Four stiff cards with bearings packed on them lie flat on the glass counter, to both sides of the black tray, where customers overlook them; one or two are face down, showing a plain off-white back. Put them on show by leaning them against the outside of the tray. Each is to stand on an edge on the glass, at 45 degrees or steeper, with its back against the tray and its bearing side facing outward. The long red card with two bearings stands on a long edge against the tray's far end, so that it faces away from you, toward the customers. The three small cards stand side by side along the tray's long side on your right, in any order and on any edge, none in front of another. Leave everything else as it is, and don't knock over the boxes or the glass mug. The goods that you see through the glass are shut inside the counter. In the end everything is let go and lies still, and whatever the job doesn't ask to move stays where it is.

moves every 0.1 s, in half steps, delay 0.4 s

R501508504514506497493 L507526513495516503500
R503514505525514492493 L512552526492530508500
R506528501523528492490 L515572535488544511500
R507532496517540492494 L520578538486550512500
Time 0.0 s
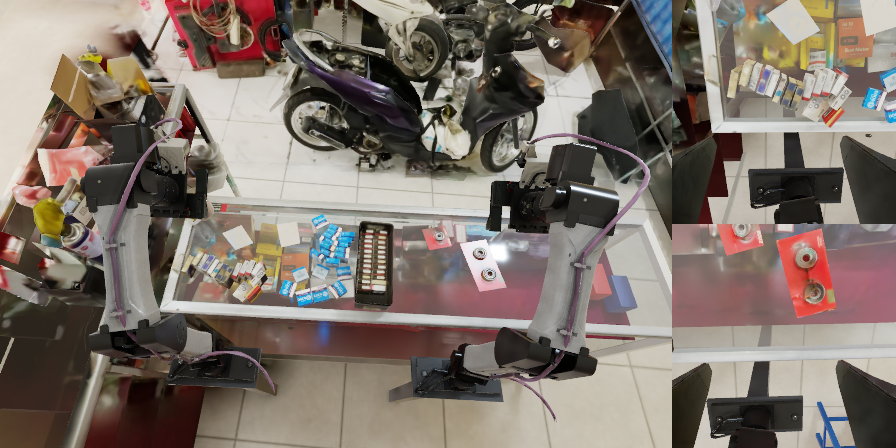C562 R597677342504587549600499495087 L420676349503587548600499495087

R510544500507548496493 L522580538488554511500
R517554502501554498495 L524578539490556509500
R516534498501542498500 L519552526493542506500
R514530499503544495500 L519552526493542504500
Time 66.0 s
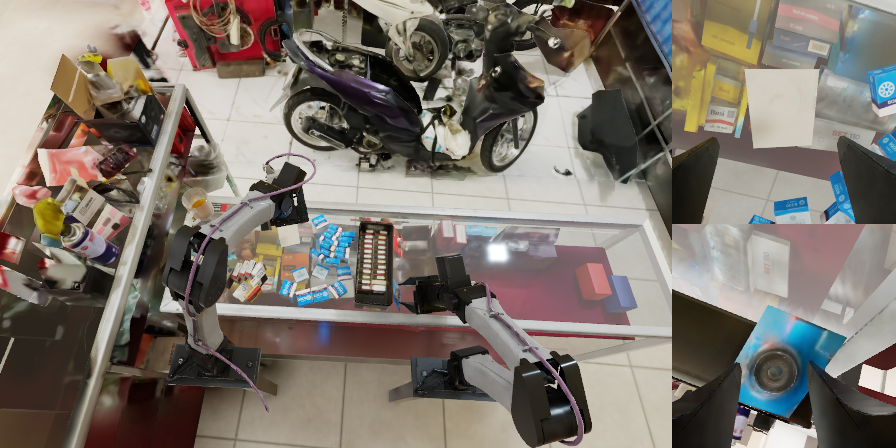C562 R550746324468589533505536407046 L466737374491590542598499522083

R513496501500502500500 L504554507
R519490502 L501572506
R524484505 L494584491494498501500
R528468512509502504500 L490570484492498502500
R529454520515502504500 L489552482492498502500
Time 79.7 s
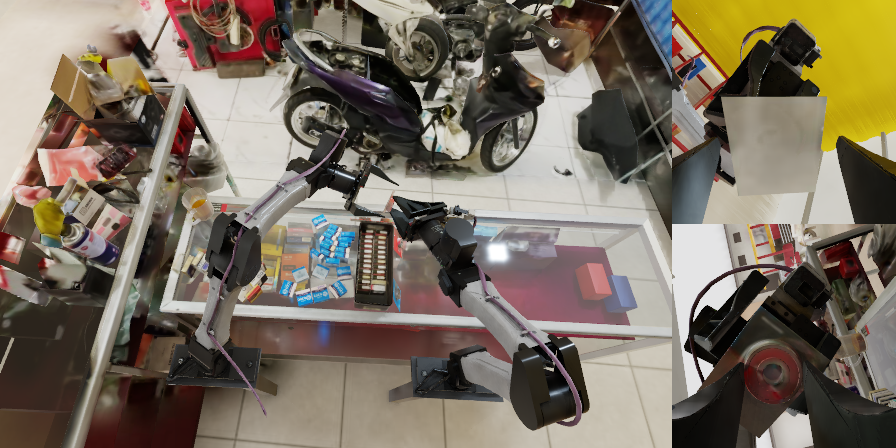C562 R539692366459515590489597479040 L536691365592534481537442572081

L485502514500498502500
L477500516
L468502522
L470502522
L474504521
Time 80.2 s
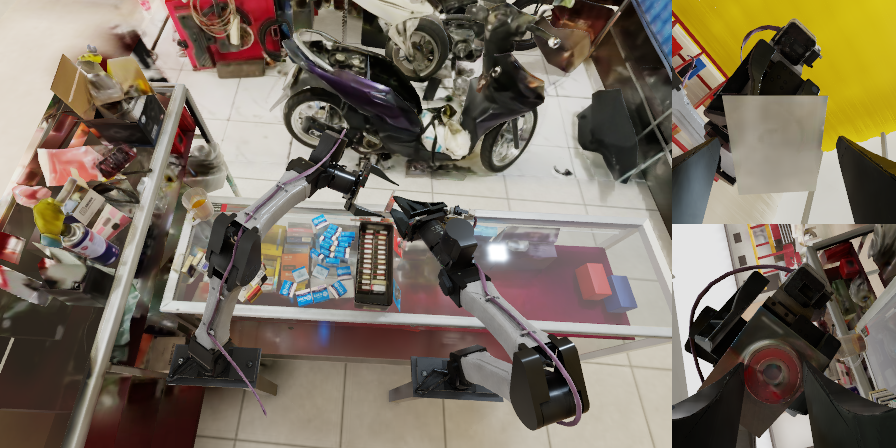C562 R539693366460515590489597479040 L536691365592534481537442572081

L479504515
L481504515
L481506515
L480508517
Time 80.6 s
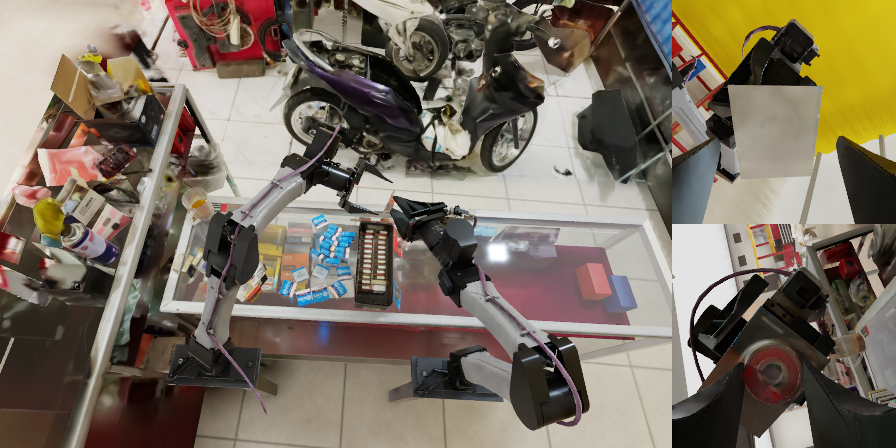C562 R539693366460515590489597479040 L532691367592536481537443573081

L480512517
L485512516
L491514513
L494516510
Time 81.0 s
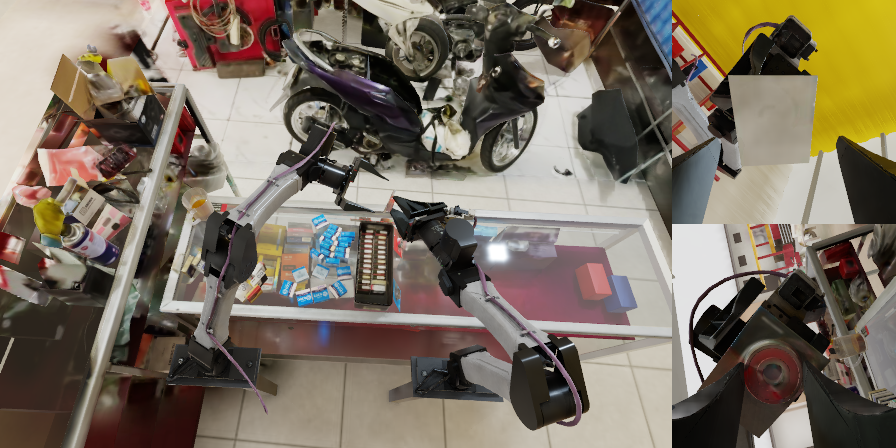C562 R539693366460515590489597479040 L530690368592535481537442572081

L496520509
L496520509
L496520509
L498520509
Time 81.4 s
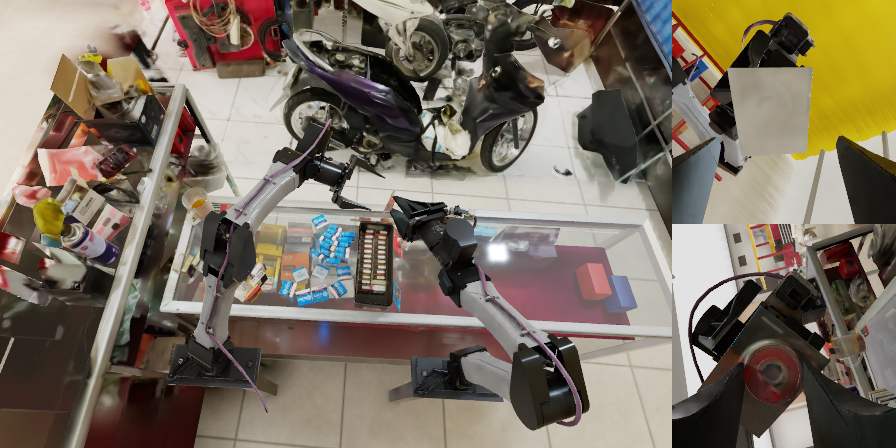C562 R539693366460515590489597479040 L528689369592535482537440571081

L498520509
L501518506
L501516504
L503510503
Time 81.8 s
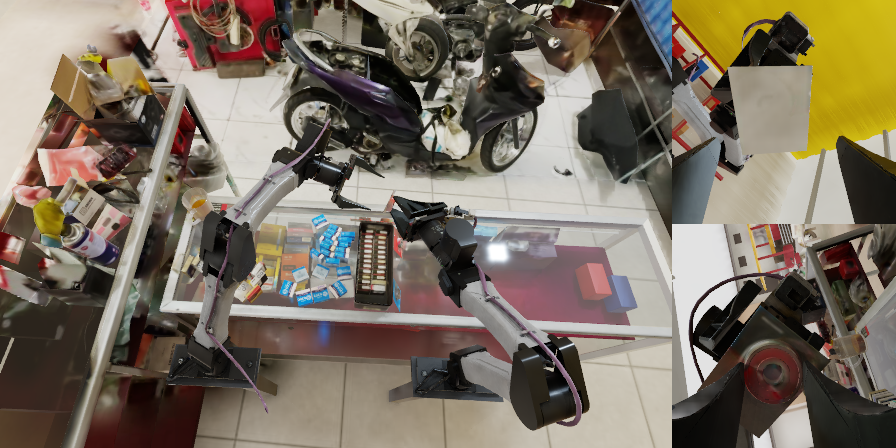C562 R540693366460515590489597479040 L527689369592535482537440571081

hold
hold
hold
hold
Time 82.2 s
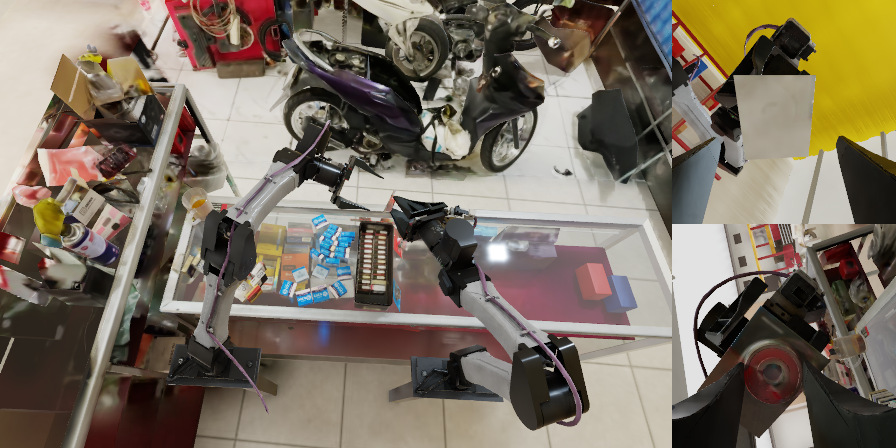C562 R540693366460515590489597479040 L527691370592535481537441572081

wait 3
R507516496493500496490 L473488498504490501500
R515532494487500489490 L446474497509480504500
R520546491482500486490 L422460494510472506500
R510532491487498489490 L437448495512476505500
R509536487485494489490 L438442492514474505500
R512546483483492488490 L436454489512472507500
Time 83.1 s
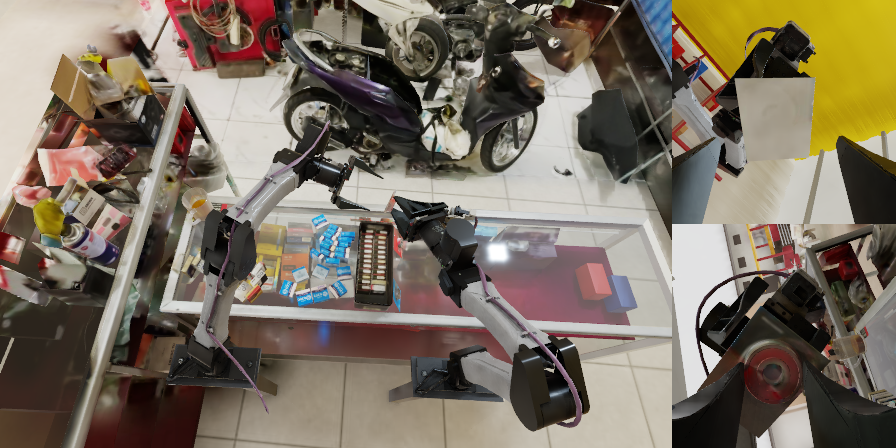C562 R540694366461517590490597478040 L526692370592535482536441572081

R516554480478492485490 L421462490510466508500
R506538482485492489490 L439466496510472506500
R505538478484490492490 L439464494510472508500
R508546475481488490490 L434468491508470508500
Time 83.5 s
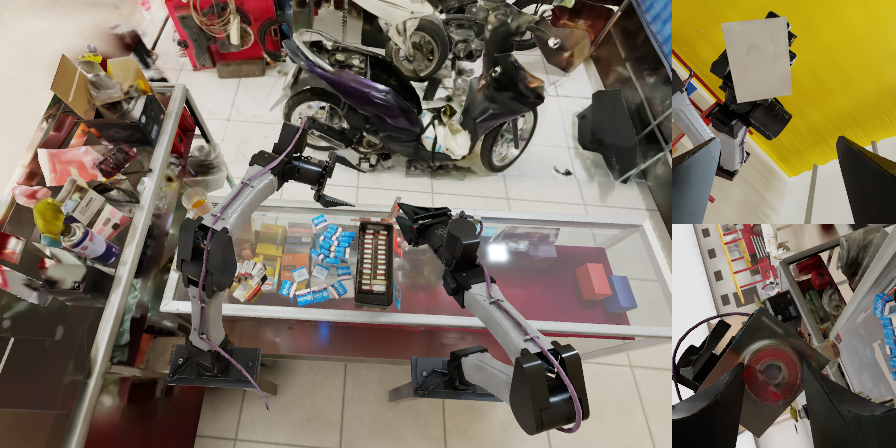C562 R544700365464528589496595468040 L516685370593537495529438573081

R513558470474488488490 L420466491509466510500
R505540478484488492490 L436470493508472508500
R503540477484488494490 L438470490508472508505
R506548472478488493490 L434476489507470511505
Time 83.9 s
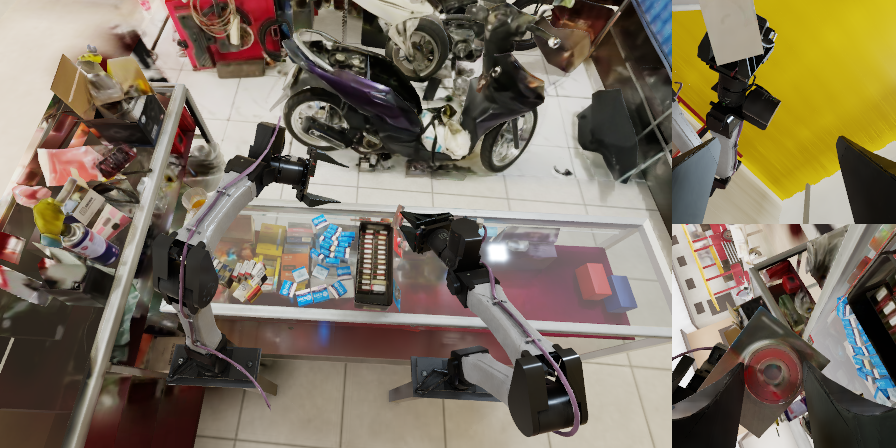C562 R547707363465538586502592460040 L507680370592538507522434572081

R512564464471488493490 L418474491507464511500
R506546474480490495490 L438476492506472509500
R504548472479488497490 L438476490506472509500
R506562466472486496490 L434480489504470509500
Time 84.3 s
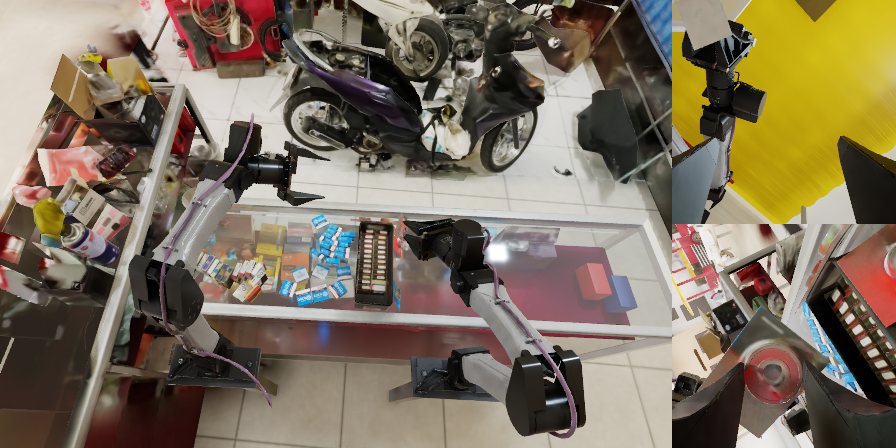C562 R551715359466550579508586449040 L495673369589540523513431571084

R508572459468486495490 L418474491507464511500
R503552468477488497490 L440480490506472509500
R500552467477488499490 L440480490506472509500
R501560463474488502490 L432482490504470509500
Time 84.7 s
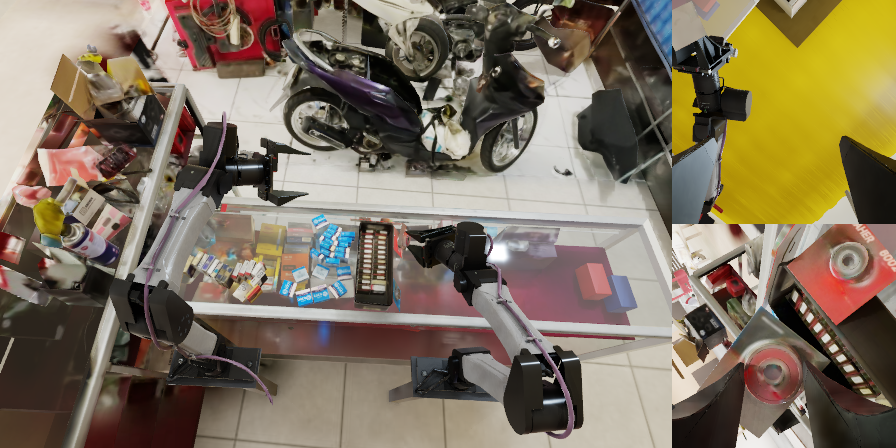C562 R554722354466560572513579440040 L485668369583542536506428569086

R505576452467486502490 L416474492507464511500
R499556461474488502490 L440476490508472508500
R492544469480488503490 L442470489509474510500
R489540474483490504490 L434468489509470510500
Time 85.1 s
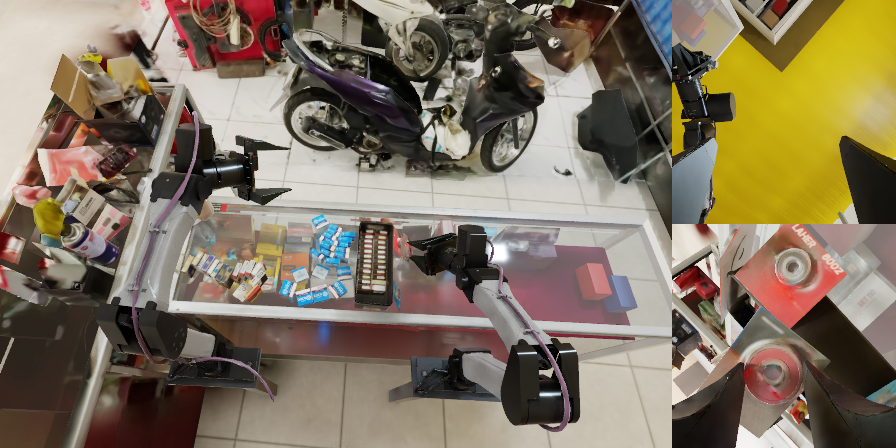C562 R556730350466569563518571432040 L475663368576543548499426567086

R490550469481492505490 L418456491514464513500
R489546472483492506490 L414442486518464514500
R485536479487492505490 L416438483518464516500
R482528486491494506490 L416444485516464517500
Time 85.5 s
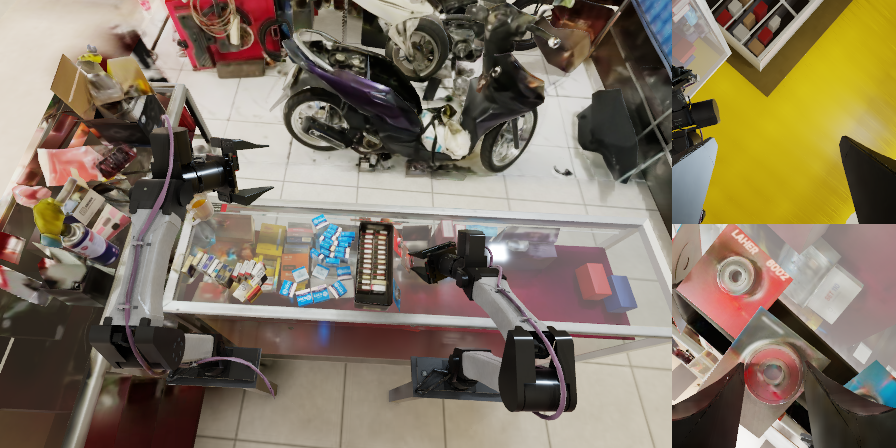C562 R558738346465576554521563425040 L464660367568545558492426567086

R481524490493494506490 L417450487514464517500
R481522490491496506490 L414450486514464517500
R480518493491496506490 L416450485514464517500
R480516493491496506490 L416448483514464517500
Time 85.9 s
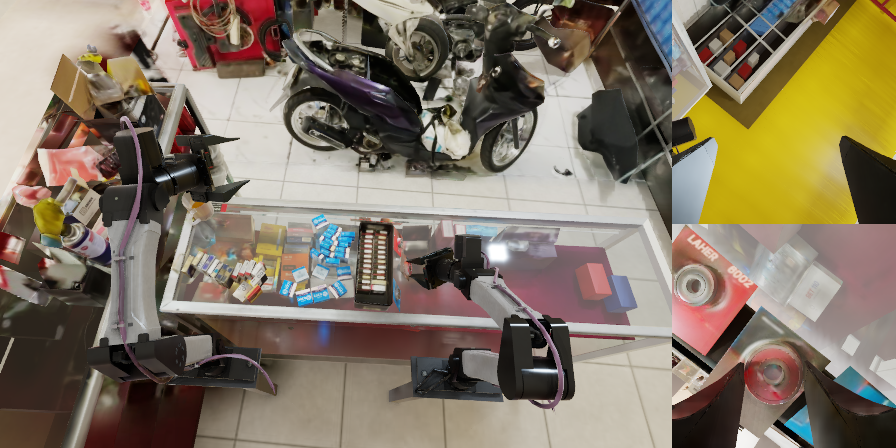C562 R557744343464580549522558422040 L453654367556545569485423562086

R480516493491496506490 L418448483513464518500
R482514492491496506490 L423452482511466518500
R482512492493496506490 L445468487508474515500
R482510492493496506490 L451478491505478513500
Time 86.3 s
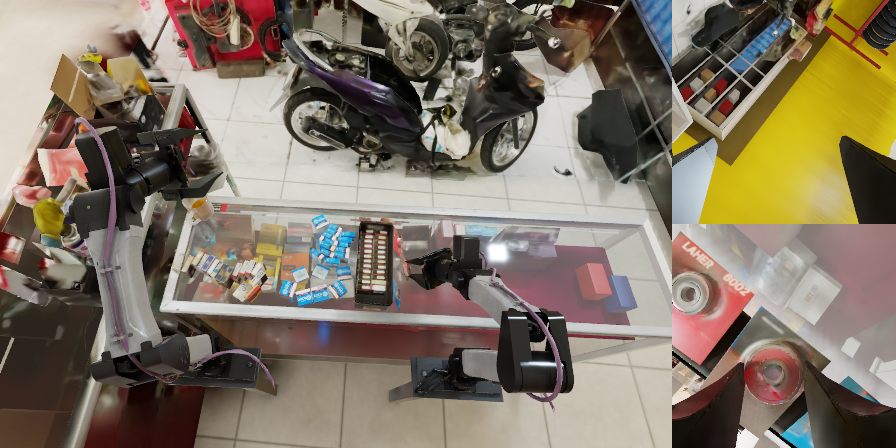C562 R557746343464579549522558422040 L439647366540545580478420556086

R481510490493496506490 L453484493503478512500
R483510488491496506490 L453482495505480511500
R483510488491498506490 L461484493504482509500
R486508491493498506490 L468488494502484508500
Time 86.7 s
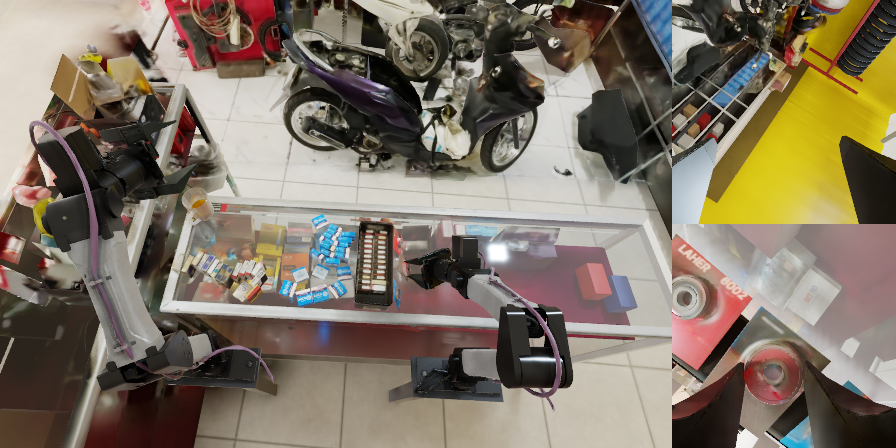C562 R557747344463579549523558422040 L427639364524542588475416547086

R490504494495498503490 L472492494502486508500
R495502495 L472492494502486508500
L474492494502486508500
R498500500 L474490494502486508500
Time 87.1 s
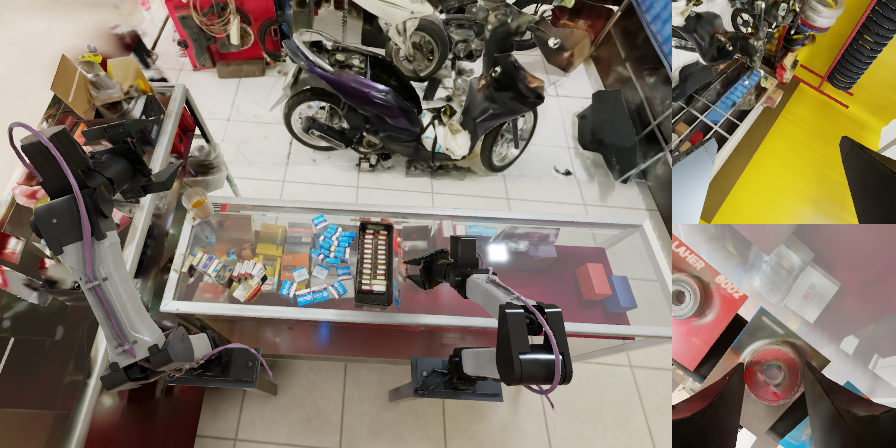C562 R556748343463580547523557421040 L422636364517541590474414544086

L476492494500486508500
L480494495499488506500
L485498496499492506500
L488500495501492506500
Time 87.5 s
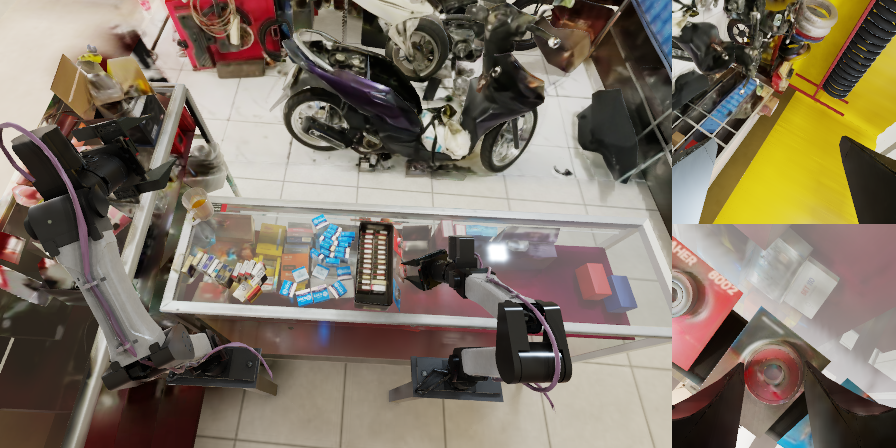C562 R555748343461580546522556420040 L419635364512541591473414542086

R501498504 L490500494501494506500
R501498504 L490500494501494506500
R501496504 L490500494501494506500
R501496504 L495500495501494506500
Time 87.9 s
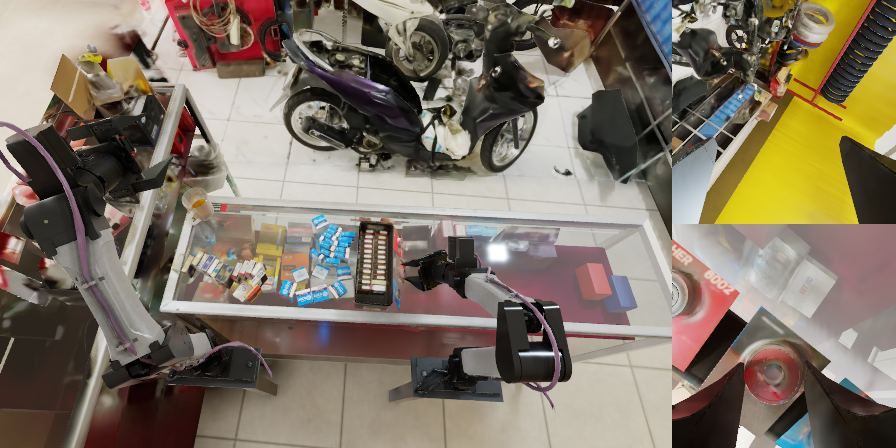C562 R554749342461580545522556420040 L417634364510541591472414542086

R501496504 L497500495501496504500
R501496504 L499500496
R501496504
R499496504 L500506502
R499496504 L500506502
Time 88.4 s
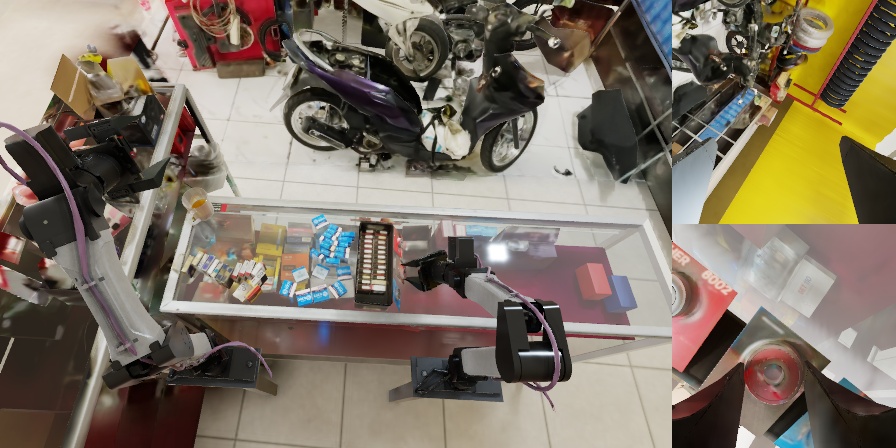C562 R554749342461581544522555420040 L416634363507541591473413541086

R501496504
R501498504
hold
hold
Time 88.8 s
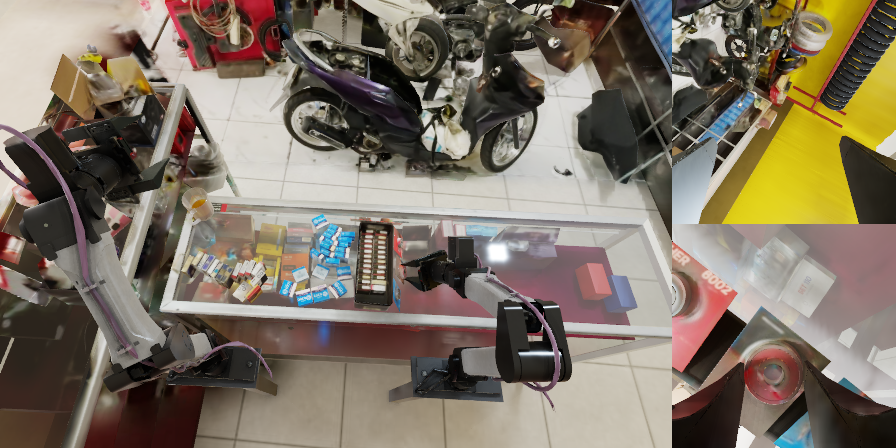C562 R554749342461581544523555420040 L416634363506541591473413541086

hold
R500498502502500500519
R500498502502500500519
R500500502502500500516
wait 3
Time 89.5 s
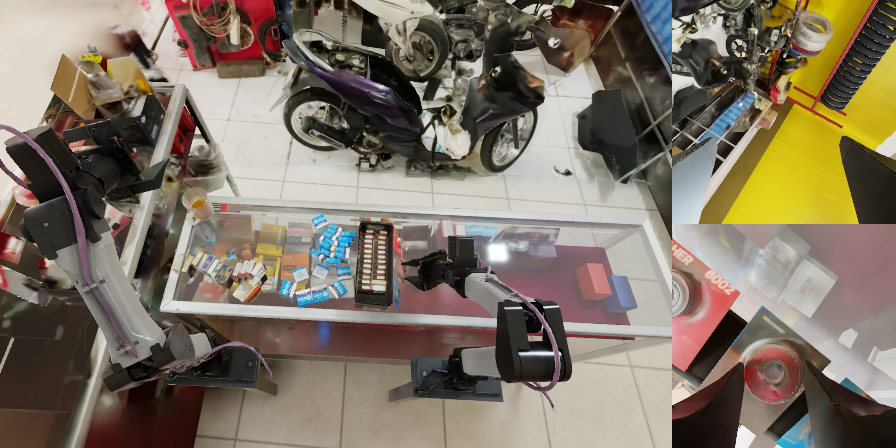C562 R554749343461580545523555420041 L416634363506541591473413541086

hold
R508498498
R514496497500502500500
R519490495
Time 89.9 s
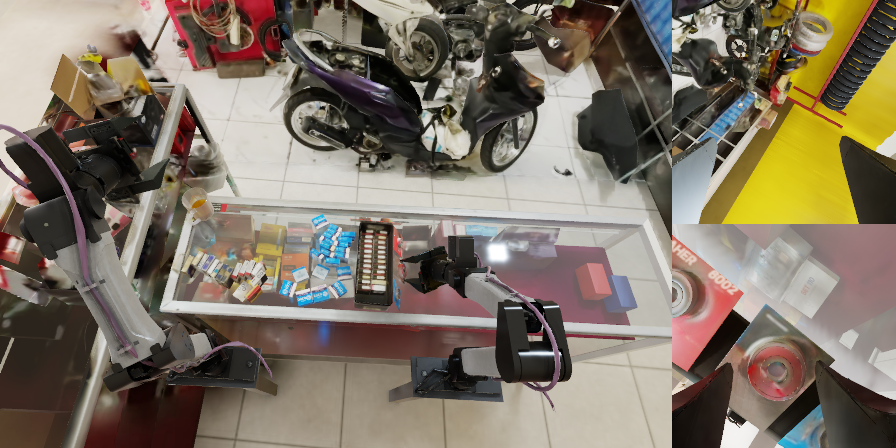C562 R554748343461580545523556420057 L416634363506541591473413541086

R525486494
R536472495501498498500
R545460497505494495500
R554434501515486484511
R560416502521476474511
R561406506525468467525
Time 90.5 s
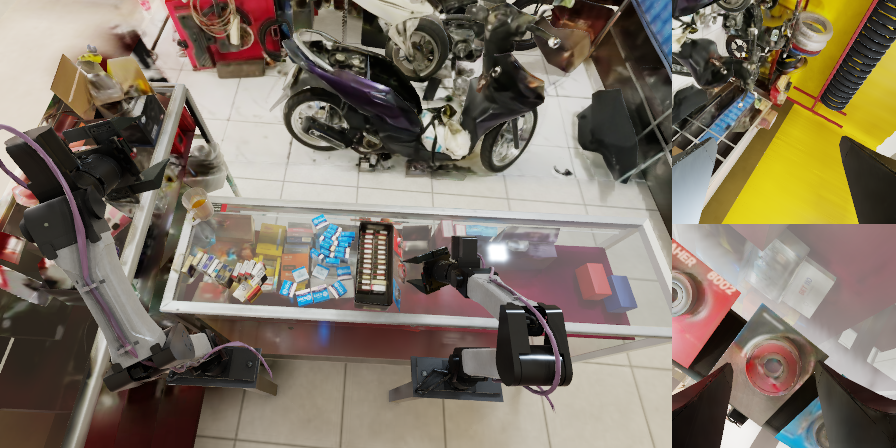C562 R557747342461581544522555419057 L416634363506541591473413541086

R562406508528466462519
R544442504520474471511
R529476501512484481500
R517500496503492489500
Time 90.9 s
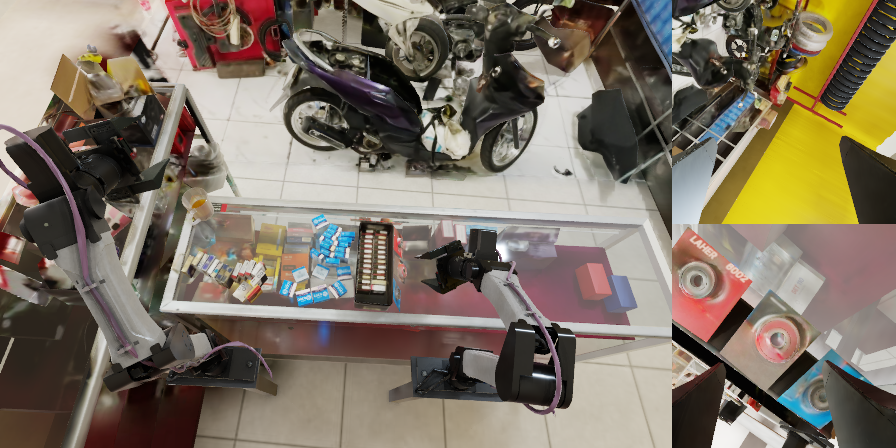C562 R565737341465583544531555422072 L416634363506541591473413541086

R515504494499498494500
R514504497
R512502497
R508502500
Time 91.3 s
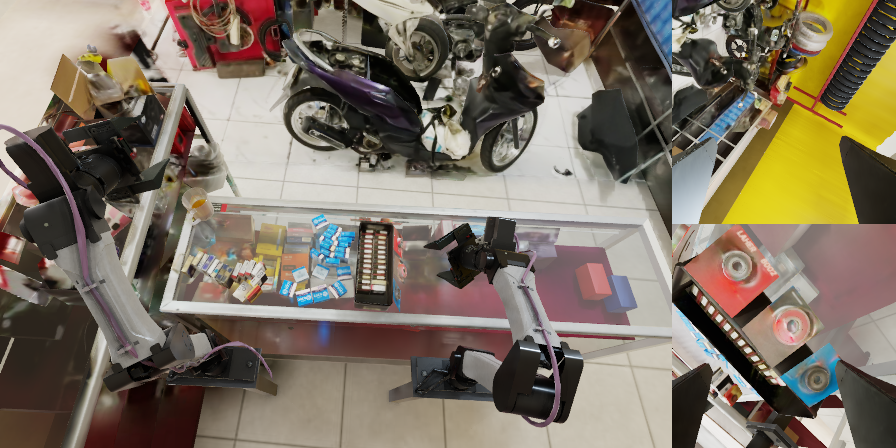C562 R569727342468581549547558434086 L416634363506541591473413541086

R506500501
hold
hold
hold
